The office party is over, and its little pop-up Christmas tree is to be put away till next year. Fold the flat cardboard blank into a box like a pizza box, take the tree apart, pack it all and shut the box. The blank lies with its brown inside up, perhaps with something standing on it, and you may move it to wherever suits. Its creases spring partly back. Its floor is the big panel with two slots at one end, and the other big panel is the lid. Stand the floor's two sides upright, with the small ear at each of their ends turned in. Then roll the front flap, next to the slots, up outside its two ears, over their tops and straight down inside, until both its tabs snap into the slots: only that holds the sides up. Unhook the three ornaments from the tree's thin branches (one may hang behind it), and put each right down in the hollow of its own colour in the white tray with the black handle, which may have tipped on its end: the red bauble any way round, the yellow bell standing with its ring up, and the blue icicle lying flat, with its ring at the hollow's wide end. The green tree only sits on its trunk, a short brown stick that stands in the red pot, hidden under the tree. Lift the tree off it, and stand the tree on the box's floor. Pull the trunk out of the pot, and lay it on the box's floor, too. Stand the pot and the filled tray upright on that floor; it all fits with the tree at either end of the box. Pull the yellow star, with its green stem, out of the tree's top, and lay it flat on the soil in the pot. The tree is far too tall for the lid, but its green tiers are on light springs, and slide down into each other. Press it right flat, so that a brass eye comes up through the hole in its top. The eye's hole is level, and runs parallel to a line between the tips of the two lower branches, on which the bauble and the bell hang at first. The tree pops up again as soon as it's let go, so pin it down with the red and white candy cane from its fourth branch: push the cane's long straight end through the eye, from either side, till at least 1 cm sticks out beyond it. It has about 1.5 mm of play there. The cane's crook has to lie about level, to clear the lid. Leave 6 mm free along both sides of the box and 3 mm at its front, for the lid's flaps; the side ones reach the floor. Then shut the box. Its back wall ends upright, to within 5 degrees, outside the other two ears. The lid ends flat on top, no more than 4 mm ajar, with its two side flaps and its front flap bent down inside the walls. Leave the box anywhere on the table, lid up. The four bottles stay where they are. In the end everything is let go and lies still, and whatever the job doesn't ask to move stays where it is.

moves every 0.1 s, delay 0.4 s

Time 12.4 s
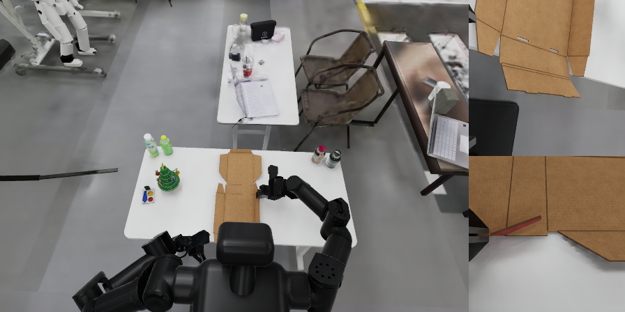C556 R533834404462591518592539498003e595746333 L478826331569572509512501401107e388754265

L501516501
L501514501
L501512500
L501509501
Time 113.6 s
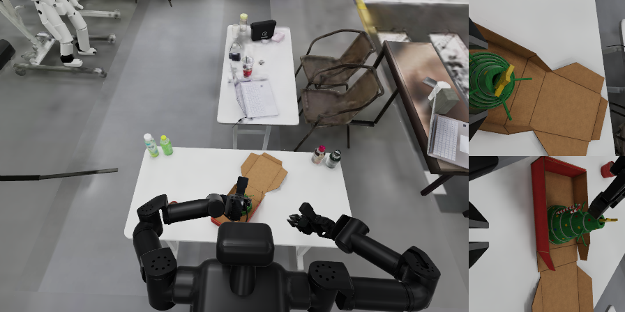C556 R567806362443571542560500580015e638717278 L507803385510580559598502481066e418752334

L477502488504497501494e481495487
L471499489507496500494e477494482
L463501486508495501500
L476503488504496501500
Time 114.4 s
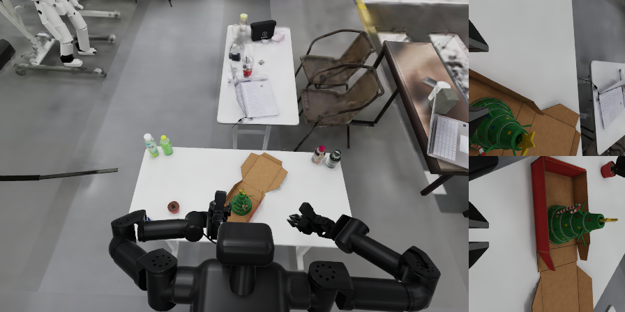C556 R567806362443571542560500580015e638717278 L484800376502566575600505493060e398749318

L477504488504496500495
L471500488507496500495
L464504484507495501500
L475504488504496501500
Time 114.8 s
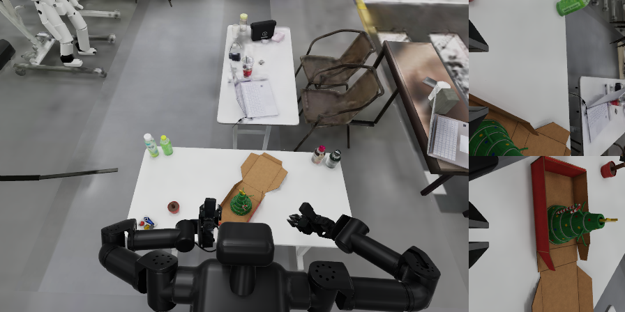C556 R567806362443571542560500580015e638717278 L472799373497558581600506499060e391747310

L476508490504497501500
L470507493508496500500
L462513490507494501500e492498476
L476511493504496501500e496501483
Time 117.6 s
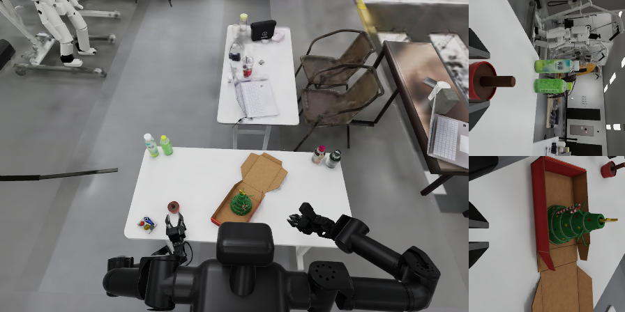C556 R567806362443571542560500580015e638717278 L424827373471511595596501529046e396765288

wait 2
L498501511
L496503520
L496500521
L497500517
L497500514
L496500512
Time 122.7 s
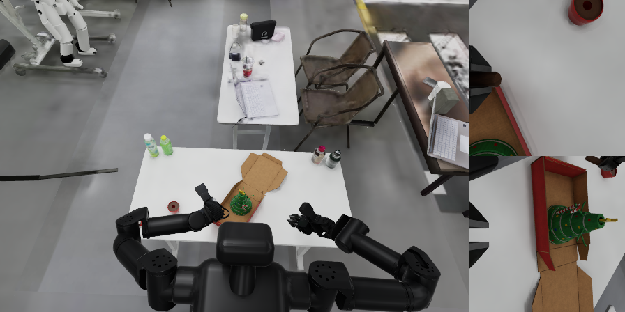C556 R567806362443571542560500580015e638717278 L476817370487596523580496560017e405752324

L525511493492490492490e516499513
L519507498494493495490
L511504499497496497490
L510503499498496497490
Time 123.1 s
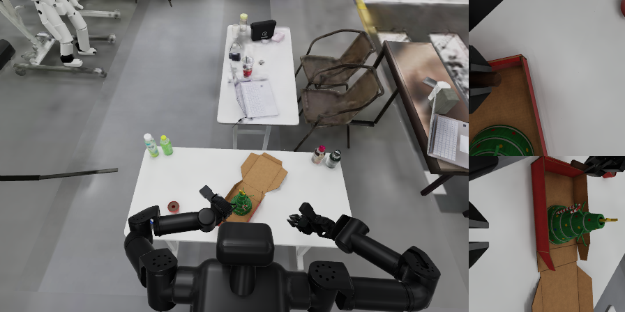C556 R567806362443571542560500580015e638717278 L488822367498600506566497575017e414756327

L510505497497495497490e505493509
L511505497496496497490e506490511
L507501501498498498490
L508502501499497498490
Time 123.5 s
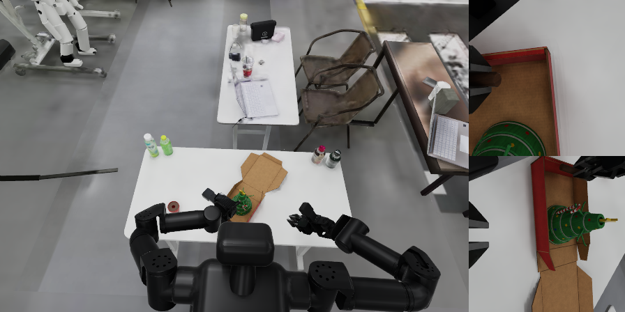C556 R567806362443571542560500580015e638717278 L493824366502600501560498580017e418756330

L508503499498496498490
L509504497497497497490e505496506
L507503498498497497490e503494506
L503499502
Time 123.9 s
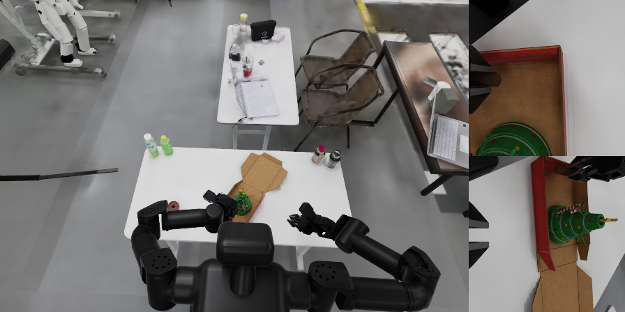C556 R567806362443571542560500580015e638717278 L496825365506600497556500583017e420754333

hold
hold
hold
hold
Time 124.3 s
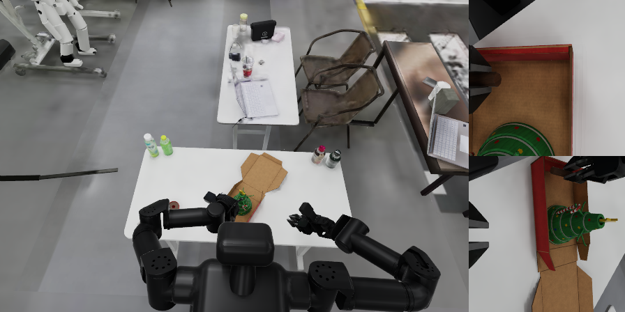C556 R567806362443571542560500580015e638717278 L499826364509599494553501585017e421754334

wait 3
L500512501
L500522502
L499518498
L500516497
L501516499
L500517498
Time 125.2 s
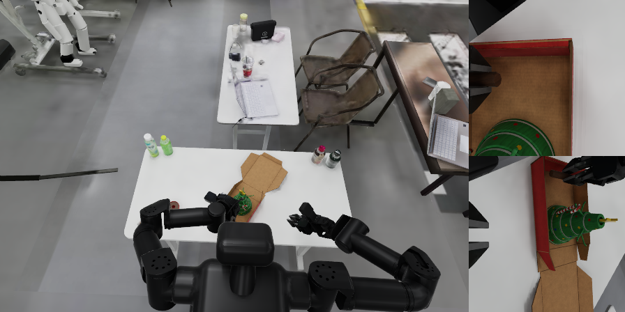C556 R567806362443571542560500580015e638717278 L499830365510599495553500585017e422755333

L500510498
L500508497
L500508498
L500509498
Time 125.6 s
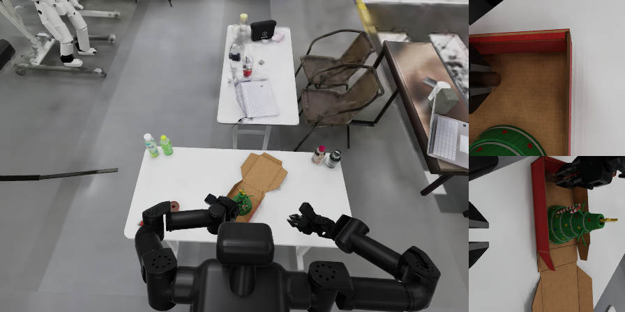C556 R567806362443571542560500580015e638717278 L499836365509599494553500585017e423757332

L500507498
L500507498
L500508498
L501508498
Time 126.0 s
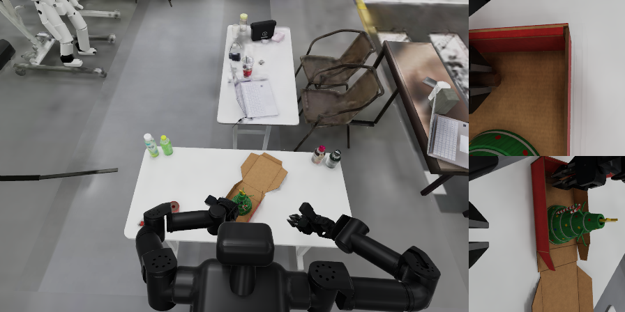C556 R567806362443571542560500580015e638717278 L499839365509599494553500585017e424758332

L501505498499501500514
L500504497499501501509
L499503497500500501506e501505496
Le500505496
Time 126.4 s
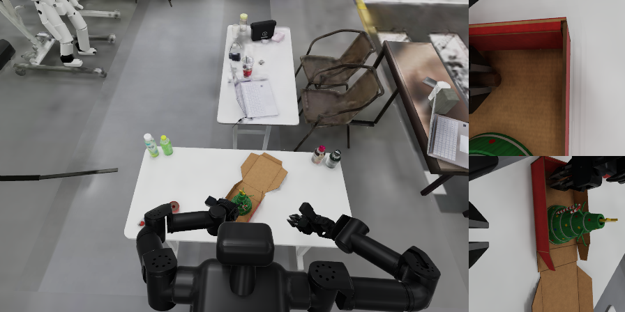C556 R567806362443571542560500580015e638717278 L499841365510599494553500585017e424759331

L500501498
hold
hold
hold
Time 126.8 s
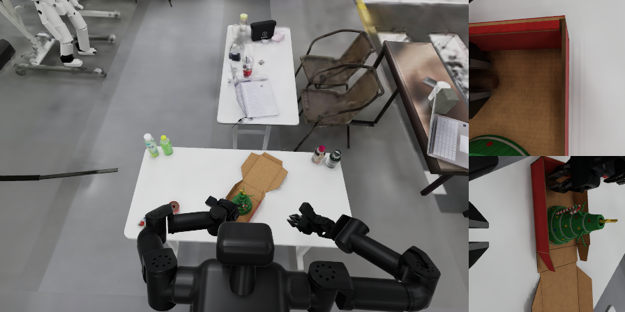C556 R567806362443571542560500580015e638717278 L499842365509599494553500585025e425760331

hold
hold
L500488499
L500476500
L500464504502501500500
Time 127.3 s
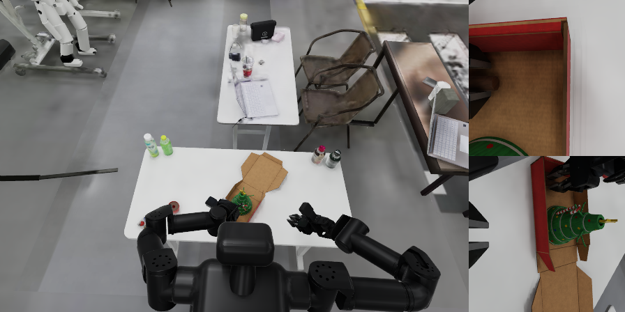C556 R567806362443571542560500580015e638717278 L499842365509599494553500585025e425760331

L499458505505502500500
L499468505511506501500
L498482504515510503500
L498490501515511504504e495483510
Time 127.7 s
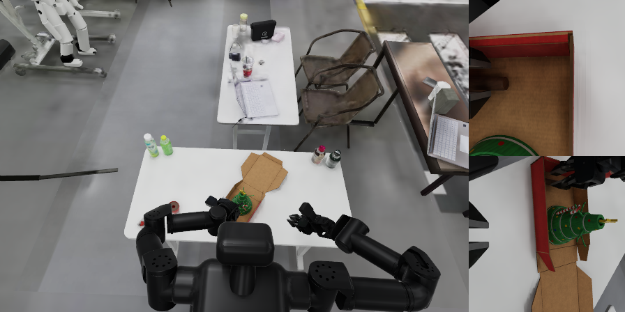C556 R567806362443571542560500580015e638717278 L499834364508599494554501584025e423758332

L498489502516511504500e496481511
L497487504517511505505
L497488502516511504500
L497489501515511504500
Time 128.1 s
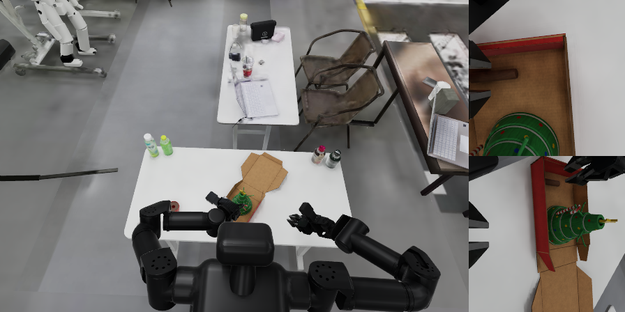C556 R567806362443571542560500580015e638717278 L499825365507599511563487577026e420753334

L496490502515511504500
L497490502515511504505
L496490502516511504505
L496490502516511504505e503486509
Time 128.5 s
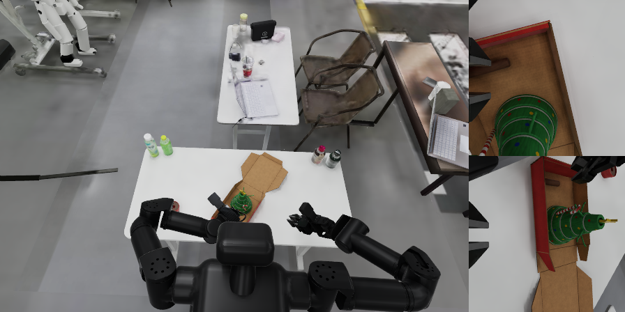C556 R567806362443571542560500580015e638717278 L499819367505594534575474561030e419747337

L496490502515510505500e504486509
L498488504516511505500
L498490503515511504500
L497491503515511504505
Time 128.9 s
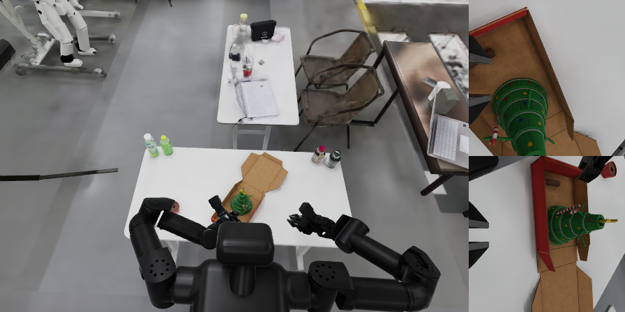C556 R567806362443571542560500580015e638717278 L498815368508584554584465541035e419744339

L497490504516510504505
L497491505516510505505
L498492505515510505500
L499491506515511504500
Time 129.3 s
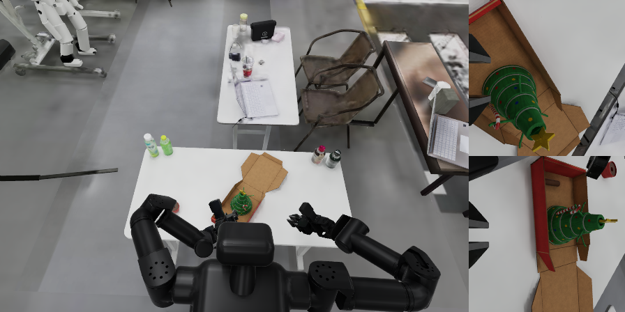C556 R567806362443571542560500580015e638717278 L498809369515570570591462518038e419740341

L499491507516511504500
L500493509516510504505
L500495510516510505505
L503496511516511504506e493506494
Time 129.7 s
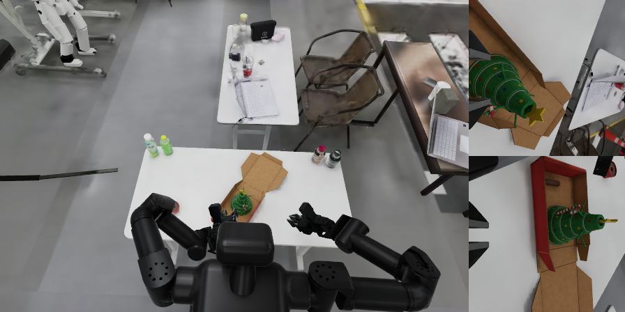C556 R567806362443571542560500580015e638717278 L498805371524553581593465495043e419739341

L504498511516511504500e493508493
L502502511516509504500
L505503510516509504500
L503503505509506502500
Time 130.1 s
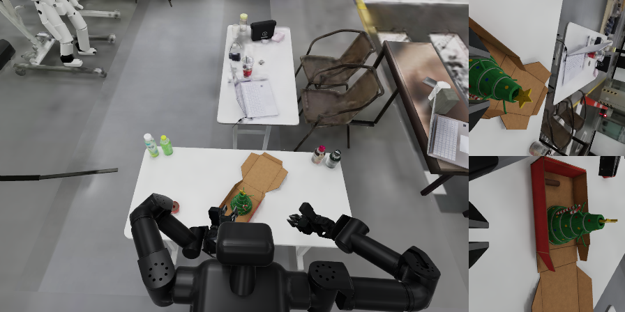C556 R567806362443571542560500580015e638717278 L500801374537533587592473471048e418739341

L503503504507505502500
L505501505509507502500
L504502506510507503500e500508496
L504502505510506503506e500508496
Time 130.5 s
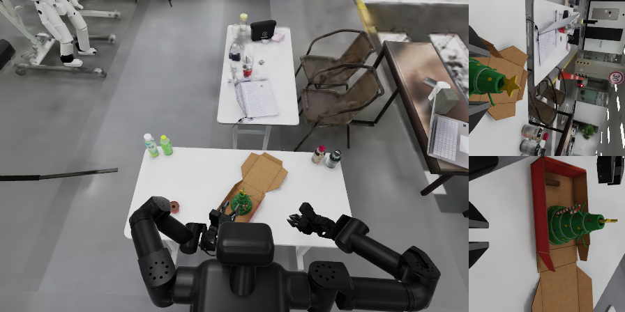C556 R567806362443571542560500580015e638717278 L501802378546518587589484457050e418742339

L502502507510506502506
L504502507510507502500
L503502504507504501500
L502501501
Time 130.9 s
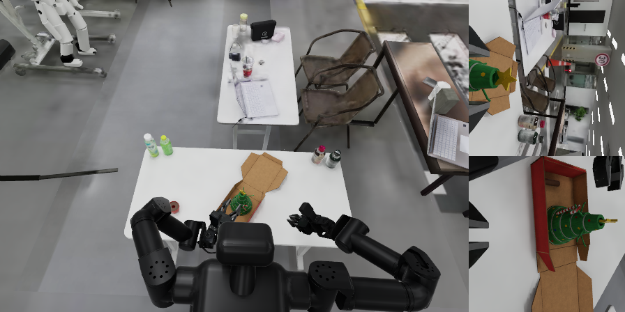C556 R567806362443571542560500580015e638717278 L503802380553507584584493447051e419744339

hold
hold
hold
L506498510499501500500
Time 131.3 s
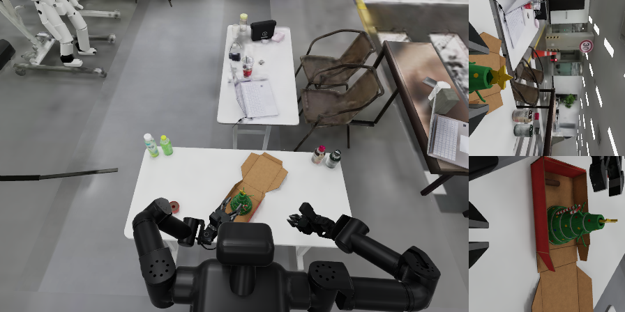C556 R567806362443571542560500580015e638717278 L504803382559500581581500441055e420746338

L510498519499502500500
L510495518
L508497514500501500500
L508498512
L508498511
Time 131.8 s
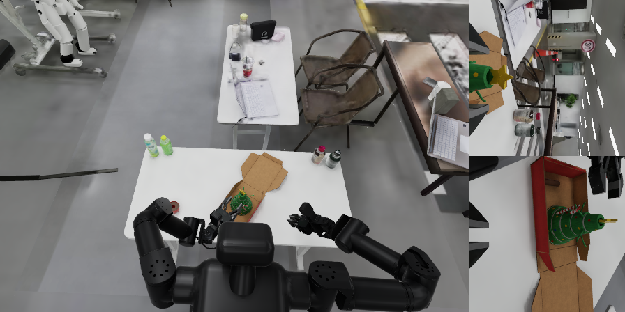C556 R567806362443571542560500580015e638717278 L506803385560501580580499440055e421746339

L507498509500501500500
L504499506
L503499505
L504499506
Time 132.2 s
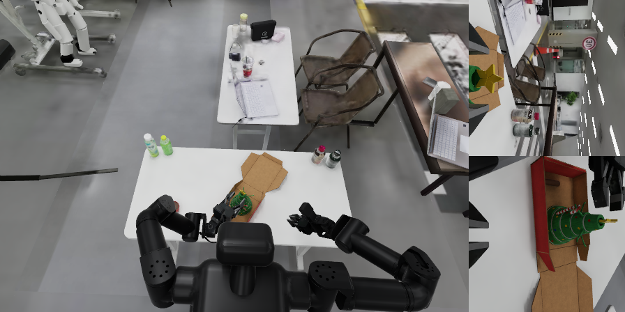C556 R567806362443571542560500580015e638717278 L509802390560502580580499440055e423746340

L506499506
L505499506
L504500504
L501500502501501500472
